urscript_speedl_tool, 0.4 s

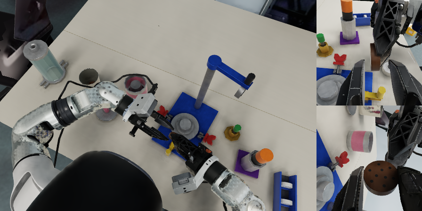R 42 561 153, -68 26 69, -18 -97 18, 34. L 21 553 170, 84 25 -48, -47 -10 -88, 26. Camera 697, 0 92 40, 100 0 0

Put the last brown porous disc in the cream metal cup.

speedl(in_tool([0.000, 0.000, 0.000, 0.00, 0.00, 0.00]), a=5) # right
rq_move(169) # right
speedl(in_tool([0.000, -0.001, 0.025, -0.01, -0.02, -0.02]), a=5) # left
rq_move(179) # left
